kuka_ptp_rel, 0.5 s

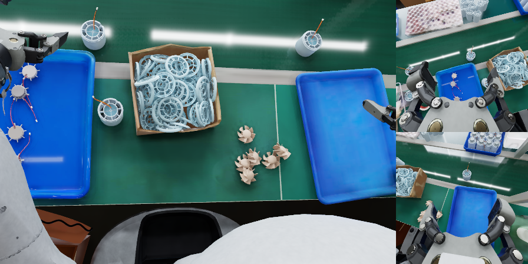R joints -108 -78 124 -133 -50 -28 63, 357 -340 238, 78 23 -58, 27 -96 -2, 121. L joints 82 -84 -117 -117 61 -35 -70, 459 351 257, 78 -21 -59, -27 -96 -2, 121. Camera 152 181 863, 19 -19 -96, -3 -98 19

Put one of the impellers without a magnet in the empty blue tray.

R: PTP_REL {A1 -1.33, A2 6.61, A3 -0.73, A4 5.56, A5 5.15, A6 -12.94, A7 -1.70}
R: GRIP(56.6)
L: PTP_REL {A1 -5.56, A2 10.07, A3 5.37, A4 5.35, A5 -16.47, A6 10.74, A7 -16.69}
L: GRIP(48.7)
